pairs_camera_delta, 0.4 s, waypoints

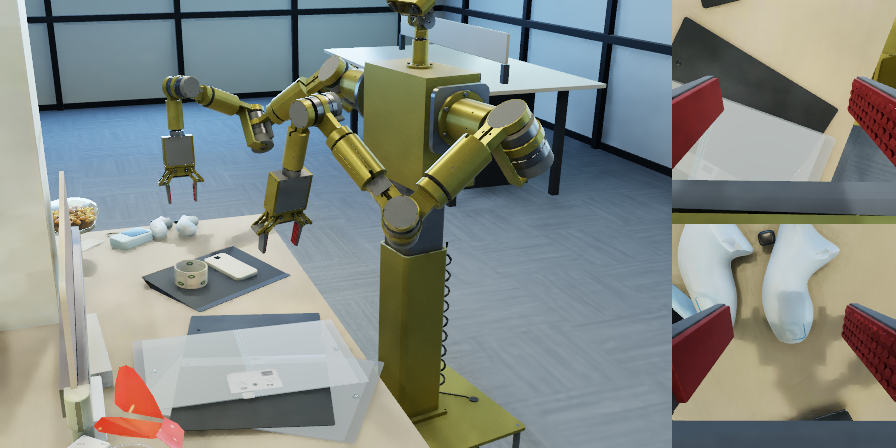R -474 -73 2438, 5 97 22, 95 -11 30, 71. L -135 52 1847, -18 82 54, 82 -18 55, 79. Base. Camera 872, 0 -94 -34

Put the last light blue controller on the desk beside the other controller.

R: position x=+0 y=-24 z=-10 rotation rx=-0.1 ry=+0.4 rz=+0.4 grip=+8 | L: position x=+0 y=+0 z=+0 rotation rx=-0.1 ry=-0.1 rz=+0.0 grip=+1 | base forward=+0 left=+0 turn_left=+0.0
